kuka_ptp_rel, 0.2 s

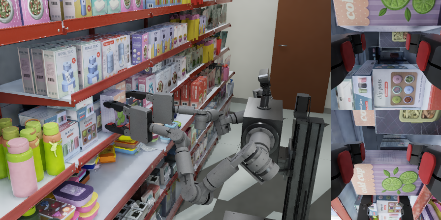R joints 166 -116 18 57 -22 -75 -13, 854 -12 125, 100 6 0, 0 1 -100, 106. L joints -130 -84 136 -107 19 56 46, 877 169 124, 95 -31 0, 2 4 -100, 106. Torso joints 456. Base. Camera 64 1697 774, 29 -89 -34, -95 -30 0

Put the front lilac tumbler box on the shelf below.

R: PTP_REL {A1 0.00, A2 -0.01, A3 1.07, A4 -2.29, A5 -0.54, A6 2.64, A7 0.07}
L: PTP_REL {A1 -1.04, A2 -0.37, A3 -0.64, A4 3.07, A5 -0.37, A6 -1.97, A7 -0.12}
